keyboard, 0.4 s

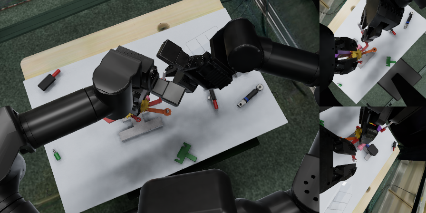R 21 922 353, -48 85 23, 42 -1 91, 33. L -48 890 272, 3 100 -5, -43 -3 -90, 26. Camera 1046, 1 96 28, 100 -1 0

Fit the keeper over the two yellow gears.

R> d16 r30 s8 x1 L> r31 w2
